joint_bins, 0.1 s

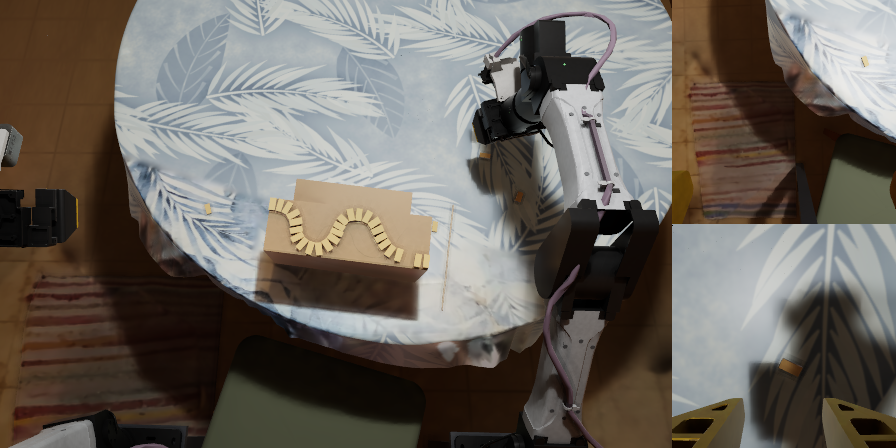R joints 0 137 128 -65 -6 -16, 533 -295 99, 29 10 -95, 29 -96 -2, 36. L joints 13 78 97 -84 5 12, 276 358 308, 45 1 -90, 0 -100 -2, 94. Camera 30 -31 910, 37 1 -93, 2 -100 0

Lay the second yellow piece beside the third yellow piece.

128 130 129 128 129 131 101 128 128 128 128 128 128 255
